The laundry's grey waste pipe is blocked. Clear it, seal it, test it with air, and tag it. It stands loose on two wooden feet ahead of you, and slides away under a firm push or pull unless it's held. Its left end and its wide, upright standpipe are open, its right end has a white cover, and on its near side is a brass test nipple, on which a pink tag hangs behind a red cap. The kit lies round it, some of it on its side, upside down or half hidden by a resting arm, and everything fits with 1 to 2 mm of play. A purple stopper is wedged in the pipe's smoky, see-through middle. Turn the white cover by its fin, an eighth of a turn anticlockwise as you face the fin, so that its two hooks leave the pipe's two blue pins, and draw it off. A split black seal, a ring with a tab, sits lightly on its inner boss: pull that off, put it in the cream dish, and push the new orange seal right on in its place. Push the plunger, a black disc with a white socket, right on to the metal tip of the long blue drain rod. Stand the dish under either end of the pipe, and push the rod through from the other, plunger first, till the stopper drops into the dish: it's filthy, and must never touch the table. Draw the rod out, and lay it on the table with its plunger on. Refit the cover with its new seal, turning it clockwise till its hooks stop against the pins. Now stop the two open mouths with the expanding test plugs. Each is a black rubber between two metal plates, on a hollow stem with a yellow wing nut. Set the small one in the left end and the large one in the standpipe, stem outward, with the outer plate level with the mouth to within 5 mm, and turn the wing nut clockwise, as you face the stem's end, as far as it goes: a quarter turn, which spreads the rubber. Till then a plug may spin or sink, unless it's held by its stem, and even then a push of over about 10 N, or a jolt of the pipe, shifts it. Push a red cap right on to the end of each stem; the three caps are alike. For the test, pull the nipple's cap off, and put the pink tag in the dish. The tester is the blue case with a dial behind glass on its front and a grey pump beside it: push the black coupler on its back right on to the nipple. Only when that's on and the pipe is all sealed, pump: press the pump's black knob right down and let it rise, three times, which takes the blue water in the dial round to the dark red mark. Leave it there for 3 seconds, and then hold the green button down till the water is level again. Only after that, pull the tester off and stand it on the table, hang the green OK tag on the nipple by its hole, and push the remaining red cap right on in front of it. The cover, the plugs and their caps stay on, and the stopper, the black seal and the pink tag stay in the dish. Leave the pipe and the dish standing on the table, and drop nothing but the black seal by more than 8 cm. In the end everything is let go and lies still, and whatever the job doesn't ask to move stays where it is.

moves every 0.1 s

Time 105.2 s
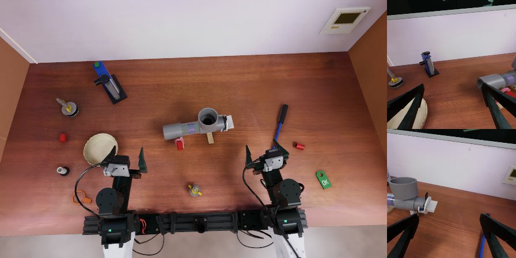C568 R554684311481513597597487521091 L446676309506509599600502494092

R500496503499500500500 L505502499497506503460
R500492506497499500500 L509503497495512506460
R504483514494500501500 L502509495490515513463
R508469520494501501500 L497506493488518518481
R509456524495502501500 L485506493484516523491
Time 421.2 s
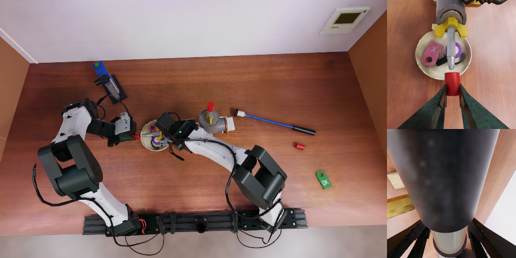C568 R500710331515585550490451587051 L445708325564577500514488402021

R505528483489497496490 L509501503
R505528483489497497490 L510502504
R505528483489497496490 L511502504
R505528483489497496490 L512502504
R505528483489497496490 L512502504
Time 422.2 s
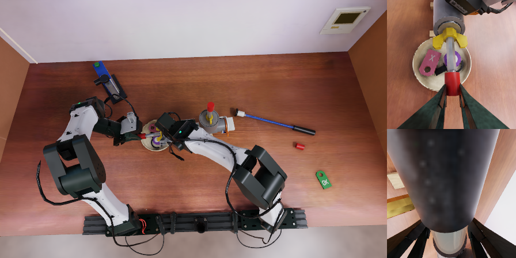C568 R500710331515585550490451587051 L451708325565576498511488401021

R505528483489497496490 L512496505502500496490
R505528483489497496490 L511496505502500497490
R505528483489497496490 L511496505502500497490
R505528483489497496490 L510496505502500497490
R505528483489497496490 L511496505502501497490
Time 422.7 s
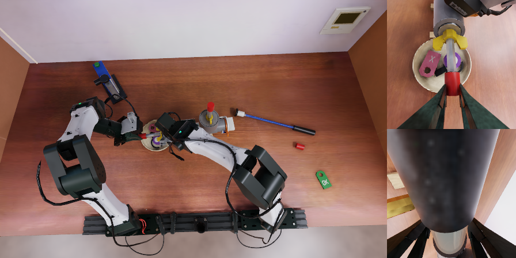C568 R500710331515585550490451587051 L452708325565576498512488401021

R505528483489497496490 L510496505502501497490
R505528483489497496490 L511496505502501497490
R505528483489497496490 L511496505502501497490
R505528483489497496490 L510496505502501497490
R505528483489497496490 L510496505502501497490
R505528483489497496490 L510496505502501497490
R505528483489497496490 L510496505502501497490
R505528483489497497490 L510496505502501497490
R500512491494498499490 L504499502501500499490
R497497498499499502490 L498502500500500502490
R496490501501500503526 L495500503501500502522
R495484504503500504526 L492498506502500503522
R494483502503500503516 L488495506503501504514
R493481500503500503500 L484491505503501504500
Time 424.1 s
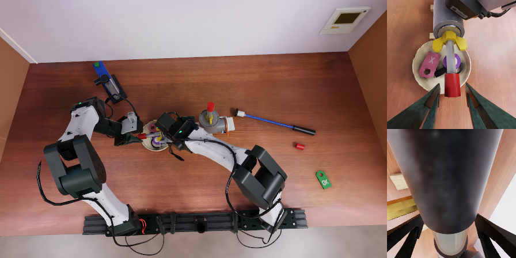C568 R499710330514586549490452587076 L452707325566575498511487401042

R493475496503500503500 L480484504502496502500
R493469494503501503500 L477480503502490500500
R491456489504501506500 L474474502505477497500
R487443486506501508500 L475470501506466495500
R486426485508502514500 L479472494507458493500
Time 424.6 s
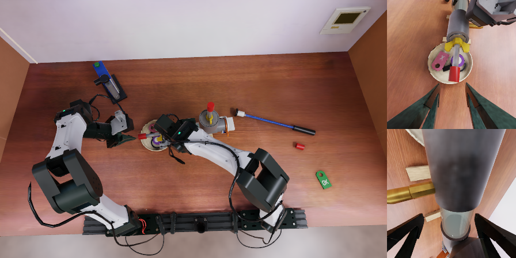C568 R500705325516587546488455589076 L446697326566572520532497405042

R486417486510502518500 L483477490505455491500
R491410489511503522500 L483481487504453490500
R494407490511504524500 L482484487503452488500
R497407490511505524500 L481490492502455488529
R499409490511505524500 L480496499501457487529
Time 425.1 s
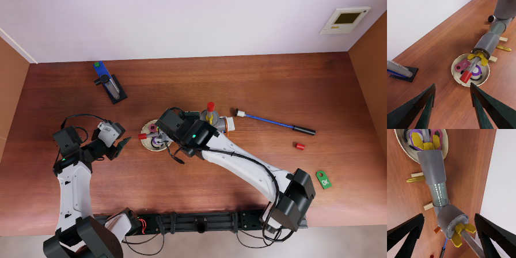C568 R499678322500584555502445584076 L440685325547556568575515436063

R500411490511505524500 L475509513500459488514
R501412489511505523500 L470519523498460489500
R502418489507508525500 L466526531498459489500
R502425490503510528500 L463528536499458490500
R505440492494516532500 L457528542501454490500
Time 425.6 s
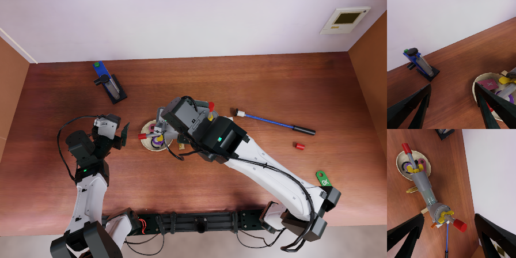C568 R498653320484577561523442579076 L434683339522538590594516471070

R508452493486521535500 L452526546503450490500
R513463497480526537500 L448527548506446490500
R513472500477529537500 L445529547508443490500
R512481501474529536500 L445526551511444490500
R510484502472529536500 L446515556514445492500
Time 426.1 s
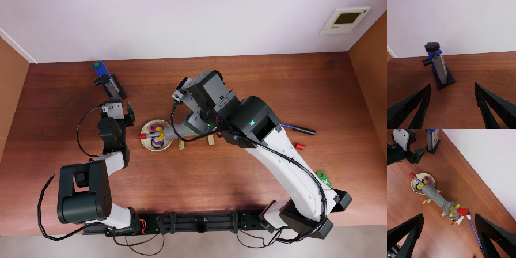C568 R504642321473583549566479572076 L426691362481526595598505519070

R510483501472528537500 L453510554513454494500
R510481500472528537500 L459509549511463496500
R510480499472528536500 L463507533507474498500
R509480499472528536500 L468506521504482499500
R509480499472528536500 L473505509502486500500
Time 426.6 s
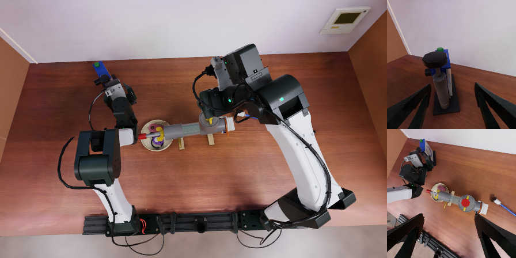C568 R510637326455582535587532538076 L419693380458517589590497543070

R511479497472528536500 L476506504501488500500
R512478497472527535500 L477509500500489500500
R512478496471527535500 L478510500499489500500
R512479496471527535500 L479510500499490500500
R512480496470527535500 L479509500499490501500
